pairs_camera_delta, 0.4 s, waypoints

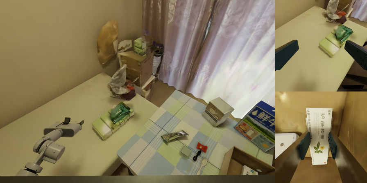R 590 568 673, -1 77 64, 79 39 -46, 32. L -418 204 872, -1 -8 100, 100 3 1, 94. Base. Camera 949, 0 -71 -71

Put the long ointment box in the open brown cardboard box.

R: position x=+0 y=+6 z=-3 rotation rx=-0.6 ry=+0.7 rz=+0.5 grip=-3 | L: position x=+0 y=+0 z=+0 rotation rx=-0.1 ry=+0.0 rz=+0.1 | base forward=+0 left=+0 turn_left=-0.2
